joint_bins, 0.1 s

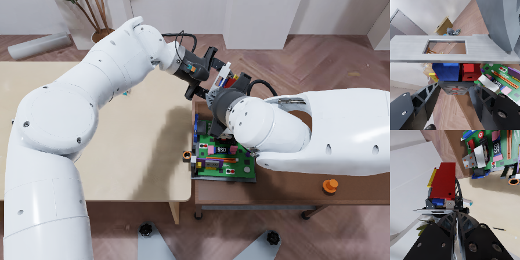R joints 36 -63 -33 -119 -75 -31 36, 477 46 319, 74 33 -59, -67 44 -60, 3. L joints -8 -70 36 -45 -64 -48 -57, 558 5 254, -4 -82 -57, -67 44 -59, 53. Camera 85 64 814, 51 3 -86, 5 -100 0

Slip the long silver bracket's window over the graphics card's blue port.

128 129 128 129 129 127 127 0 128 128 128 128 128 128 128 37
